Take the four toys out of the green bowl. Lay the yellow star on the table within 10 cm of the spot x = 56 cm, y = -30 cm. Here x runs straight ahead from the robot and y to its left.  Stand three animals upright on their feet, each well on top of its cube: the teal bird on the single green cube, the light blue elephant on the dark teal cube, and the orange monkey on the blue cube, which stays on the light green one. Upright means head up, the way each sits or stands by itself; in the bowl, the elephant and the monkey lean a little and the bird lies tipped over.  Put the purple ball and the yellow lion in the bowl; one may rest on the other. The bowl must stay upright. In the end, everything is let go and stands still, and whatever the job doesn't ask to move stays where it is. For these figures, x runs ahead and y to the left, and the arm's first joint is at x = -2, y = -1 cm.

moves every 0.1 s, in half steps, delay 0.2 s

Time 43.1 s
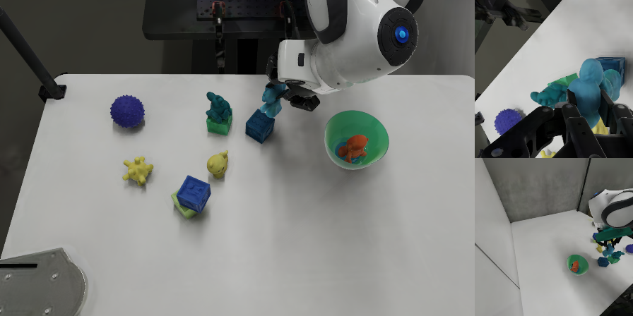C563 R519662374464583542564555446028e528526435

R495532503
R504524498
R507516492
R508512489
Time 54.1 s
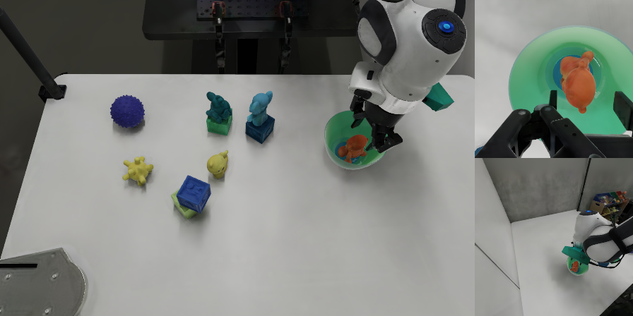C563 R573687357496600507541508409061e542538429

R501520493502492499500
R501522493500494500500
R500520491500494500500
R500520491500494500500
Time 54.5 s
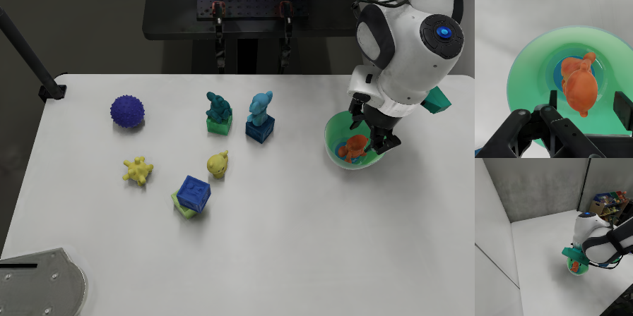C563 R573689358496600508542509410061e542539428

R500522491500494500500
R500518491500494500500
R500520491500494500500
R500522491500494500500
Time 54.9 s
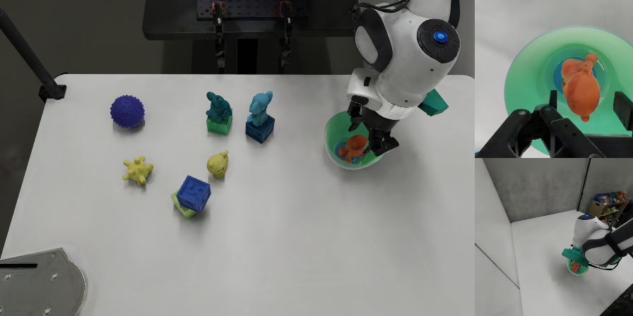C563 R573691358496600508542509410061e543541427

R500520491500494500500
R500522491500494500500
R501522493499494498500
R502520490499494498500
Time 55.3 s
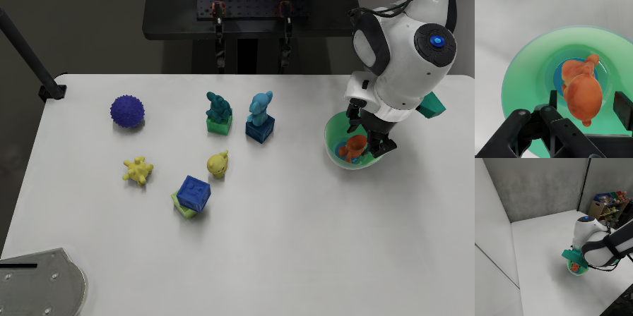C563 R572694358496600508542509410061e543542426

R500518496500494500500
R498516501502494499500
R496512502502494499500
R497510499502494499500
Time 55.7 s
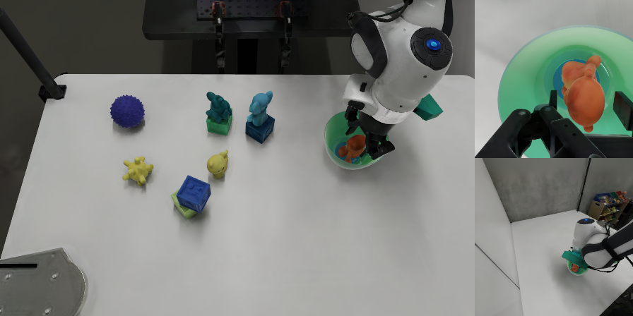C563 R572696358496600508542509410061e544544425

R499506498499494498500
R500504496499494498500
R499504498499494498500
R499504498502494499500
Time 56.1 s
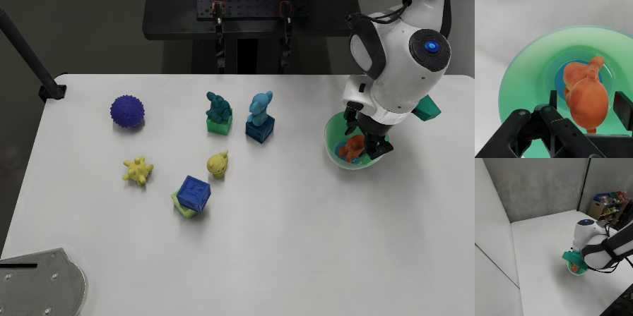C563 R572697358496600508542509410061e544544425

R497504499
hold
hold
hold
